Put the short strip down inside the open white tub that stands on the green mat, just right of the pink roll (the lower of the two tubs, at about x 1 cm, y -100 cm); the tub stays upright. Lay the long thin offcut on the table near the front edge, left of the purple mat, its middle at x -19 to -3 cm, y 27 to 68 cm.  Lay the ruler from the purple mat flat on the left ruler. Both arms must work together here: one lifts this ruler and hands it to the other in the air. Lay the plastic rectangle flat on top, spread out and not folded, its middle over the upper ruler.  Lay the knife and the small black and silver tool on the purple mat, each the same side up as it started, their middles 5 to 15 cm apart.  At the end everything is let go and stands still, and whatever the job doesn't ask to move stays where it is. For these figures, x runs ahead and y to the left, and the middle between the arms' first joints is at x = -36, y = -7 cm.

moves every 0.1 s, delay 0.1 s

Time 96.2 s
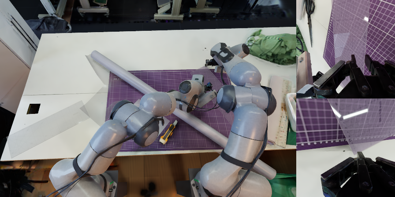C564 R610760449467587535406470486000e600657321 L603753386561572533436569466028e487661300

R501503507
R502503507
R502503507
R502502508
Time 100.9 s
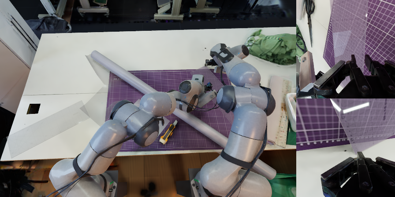C564 R611762450467586538406469487000e601658322 L603753386561572533436569466028e487661300

R500562479497498500500
R500563479497498499500
R500564479497498499500
R500565478497498499500
R500566478497498499500
R500567478497498499500
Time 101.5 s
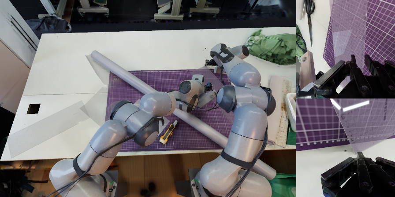C564 R611762450467586538406469487000e601658322 L603753386561572533436569466028e487661300

R500567478497498499500
R500568478497498499500
R500568477497498499500
R500568477497498500500
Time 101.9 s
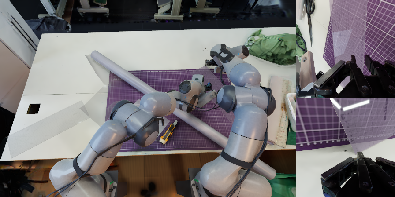C564 R611762450467586538406469487000e601658322 L603753386561572533436569466028e487661300

R500569477496498500500
R500569477496497499500
R500570477496497499500
R500571477496497499500
R500571477496497499500
R500568477496497499500
R500565478496497499500
R500557481496497499500
R500549484496497499500
R500541486496497499500
R500534489496497499500
R500528491496497499500
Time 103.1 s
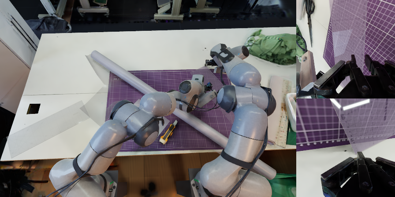C564 R611762450466586539406469487000e601658322 L603753386561572533436569466028e487661300

R500522494496497499500
R499523496496498499500
R498525499497498499500
R497526501497499499500
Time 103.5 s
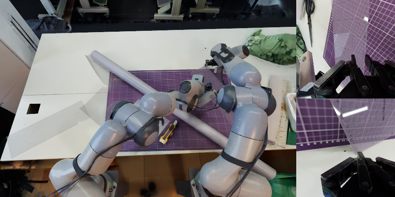C564 R611762449466586537406469486000e601658321 L603753386561572533436569466028e487661300

R496526503
R495527505
R494528507
R493529509
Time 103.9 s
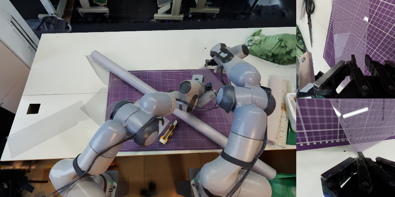C564 R610762449466587536406469486000e601658322 L603753386561572533436569466028e487661300

R492530511
R492531512
R492531513
R494531511
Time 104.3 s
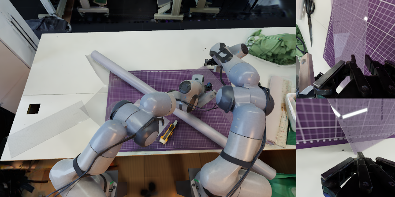C564 R609762451466587535406469486000e600660322 L603753386561572533436569466028e487661300

R496532509
R497532507
R498532505
R498532505
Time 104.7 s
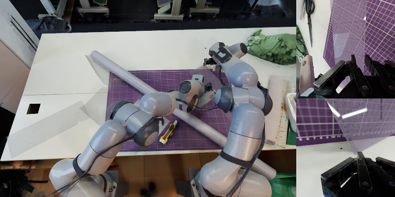C564 R608762452466587536406469486000e600661323 L603753386561572533436569466028e487661300

R498532505
R500500500500500500500
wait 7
R500504499
R500508498
R500512496
R500518495
R500521494
R500527492
R500532490
R500535489
R500538489
R500541488
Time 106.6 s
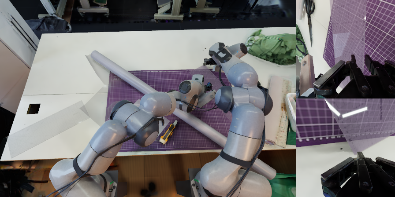C564 R608762452466587536406469487000e600661323 L603753386561572532436569466028e487661300

R500543487
R500546486
R500548485
R500551485
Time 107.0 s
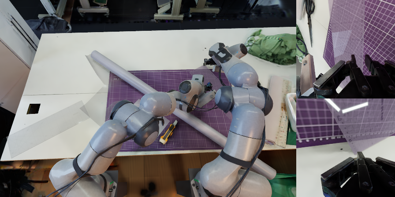C564 R608762452466586537406469487000e600660323 L603753386561572532436569466028e487661300

R500552484
R500554483
R500558482e505522504
R500561482
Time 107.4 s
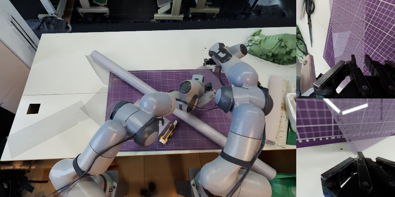C564 R608762452466586538406469487000e600660322 L603753386561572532436569466028e487661300

R500561481498498500500
R500562481498498500500
R500562481498498500500
R500563481498498499500
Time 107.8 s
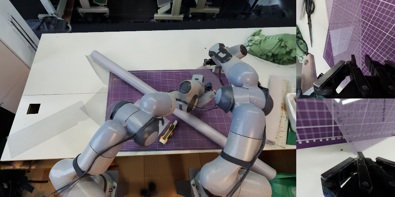C564 R608762452466586538406468487000e600660322 L603753386561572532436569466028e487661300

R500564480498498499500
R500564480497498499500
R500565480497498499500
R500565480497498499500
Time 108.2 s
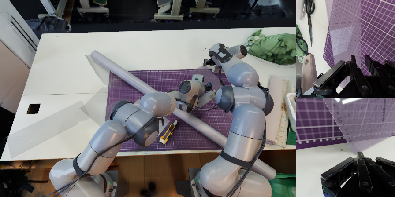C564 R608762452466586539406468487000e600660322 L603753386561572533436569466028e487661300

R500566480497498499500
R500566480497498499500
R500567479497498499500
R500567479497498499500
R500568479497498499500
R500568479497498499500
R500568479497498499500 L500503501
R500568479497497499500 L500506503500499500500
R500568479497497499500 L500506503
R500569479497497499500 L500509505
R500569479497498499500 L501511506
R500569479497498499500 L502511506
R500569479497498499500 L503512507500498499500
R500569479497498499500 L503512508
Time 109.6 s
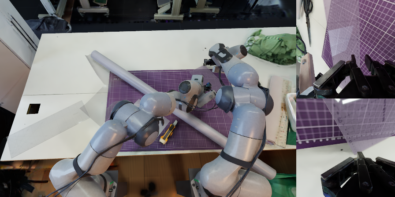C564 R608762452466586539406468487000e600660322 L602755387560573533436569466028e487662301

R500570479497498499500 L504511508
R500570478497498499500 L504511509
R500570478497498499500 L505512509500498499500
R500570478497498499500 L505511509
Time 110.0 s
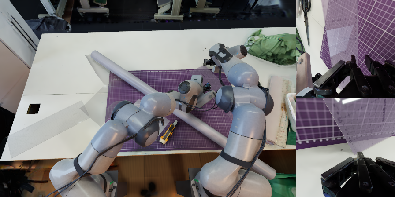C564 R608762452466586539406468487000e600660322 L602757388560573533436569465028e487664301

R500570478497498499500 L505510507
R500570478497497499500 L505509506
R500570478497497499500 L504508505
R500570478497497499500 L504508505
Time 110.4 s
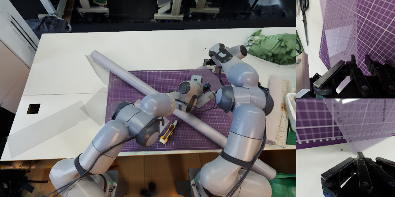C564 R608762452466585539406468487000e600660322 L602759388560573533436568465028e488666301

R500570478497498499500 L504509505
R500570478496498499500 L504509504
R500570478496498499500 L504509504
R500570478496498499500 L504509504
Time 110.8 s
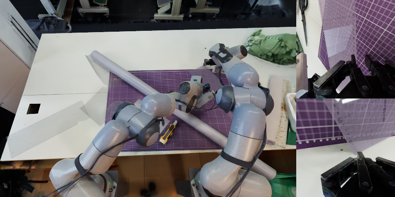C564 R608762452466585539406468487000e600660322 L602760388560573533436568465028e488667301

R500570478496498499500 L503509505
R500571478496498499500 L503509505
R500571478496498499500 L503509505
R500571478496498499500 L503509505
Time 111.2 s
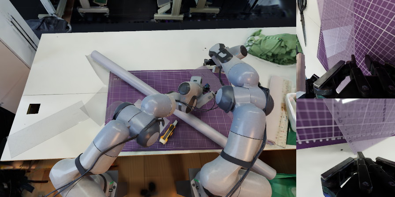C564 R608762452466585539406468487000e600660322 L602761388560573533436568465028e488668301

R500571478496498499500 L503510504
R500571478496498499500 L503512504
R500571478496498499500 L503513503
R500571478496498499500 L500500500500500500500
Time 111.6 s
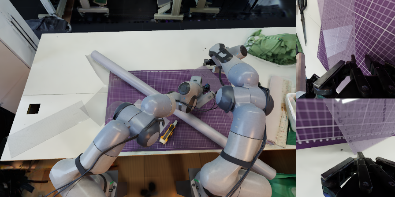C564 R608762452466585539406468487000e600660322 L602761389560573533436569465028e488668301

R500572478496498499500
R500572478496498499500
R500572478496498499500
R500573478496498499500 L503500502
R500573477496498499500 L505500503
R500573477496498499500 L508501505
R500573477496498499500 L510501507
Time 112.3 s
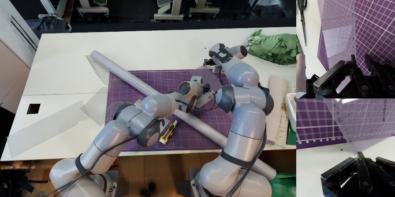C564 R608762452466585539406468487000e600660322 L603761389560573533436568465028e489668301

R500574477496498499500 L511502509
R500574477496498499500 L512504510500498498500
R500574477496498499500 L513506511500497498500
R500574477496498499500 L513507511500497498500
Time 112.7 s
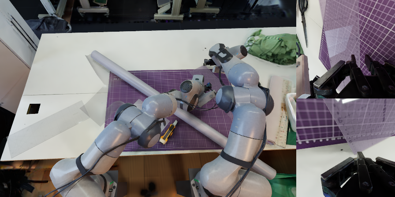C564 R608762452466585539406468487000e600660322 L605760390560574532435568466028e490670300

R500574477496498499500 L514507511500497498500
R500574477496498499500 L514505511500497497500
R500574477496498499500 L512505509500497497500
R500574477496498499500 L508505508499497497500
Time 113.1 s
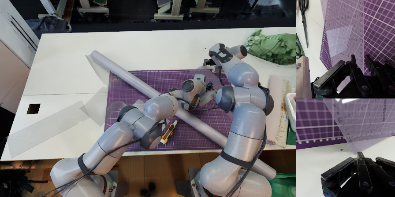C564 R608762452466585539406468487000e600660322 L608760391560573533435568467028e491674300

R500574477496498499500 L505505507499497498500
R500574477496498499500 L503504506499497498500
R500574477496498499500 L503503505499497498472
R500574477496498499500 L503503505499497498472
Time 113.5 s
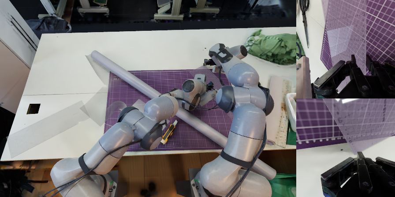C564 R608762452466585539406468487000e600659322 L608761392560573533435568466028e491676299

R500574477496498499500 L503503505500497499472
R500576476496497499500e505533507 L503499506501498499486
R500582475496498499500e505535508 L502500505501498499487
R500582476496497499500e505536508 L500501503501499500487
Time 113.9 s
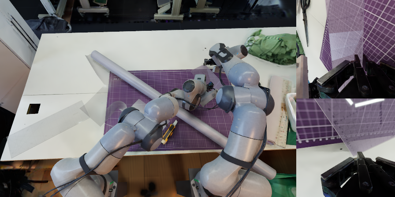C564 R608761451465585539406468487000e600659322 L610761392560572533437569464013e492678299

R501582477496497499500 L499502502501500500488
R501590475496497498500e506541509 L498502501
R502592477497497498500 L498503500
R503581481497497498500e506540509
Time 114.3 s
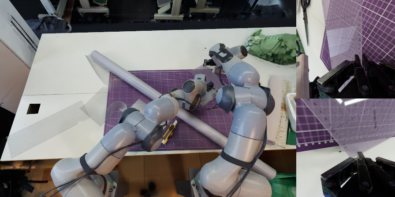C564 R608761450465585538406467487000e600658322 L609762393560572534437569464010e492679299

R503582481497497498500 L500497500501501500490
R500500500500500500500e506541509 L500496500501501500490
L500496500501501500491
Re502500500 L500496500
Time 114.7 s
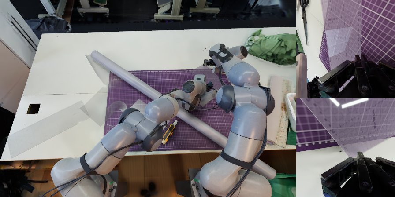C564 R608761451465585539406468487000e600658322 L609762393560572534437569464008e492680299

R499503499 L500497499500501500492
R499503500 L500497499500501500493
R499502500 L500498499500501500493
R499502501 L500498499
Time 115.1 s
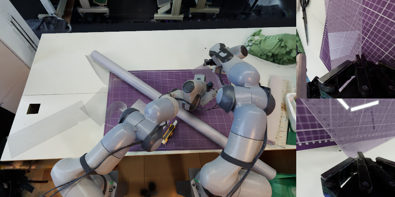C564 R608761450465585539406468487000e600657322 L609762393560572534437569464008e492680299

R499502501 L500498499
R499502501 L500498499
R499502501
R499502501
R499503501
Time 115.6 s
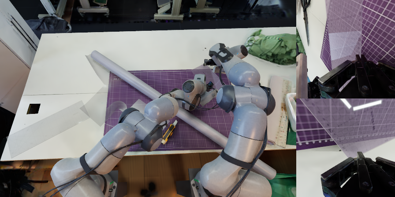C564 R608761450465586538406468487000e600657322 L609761393561572534438570465008e492679299

R500503501 L500493499501500499493
R500503501 L501487500502500497493
R500503501 L503481500502500496493
R500503500 L503477501503500495493
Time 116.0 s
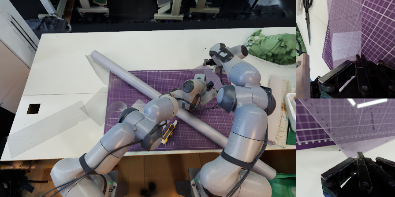C564 R608760450465585539406467487000e600657321 L610759393562570535439571466007e491678300

R500504500 L503475501503500494493
R500505500 L503474501503499494494
R500507499 L501482501502499496495
R500508499 L500490500
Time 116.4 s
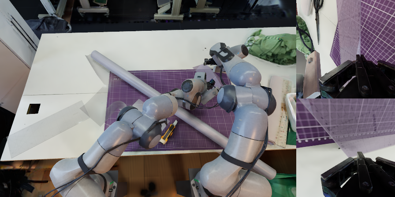C564 R608759451465585539406467487000e601657321 L611752394566566537443575468005e490675300

R500509498 L500496499
R500509498 L500498498
R500509498 L500499498
R500509498 L500499498
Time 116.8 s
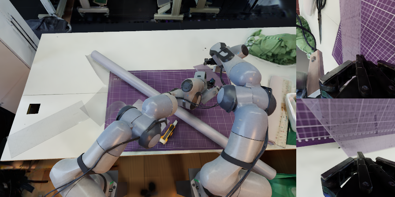C564 R608759451465585539406467487000e601657321 L611751394566565537443576468005e490674301

R500509498 L500499498
R500509498 L500498499
R500509498
R500509498
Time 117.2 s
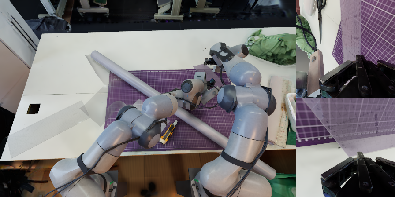C564 R608759451465585539406467487000e601657321 L611751394566565538443576468005e490674301

R500509498
R500509498
R500509498
R500509498
R501497499
R502485500
R504472501
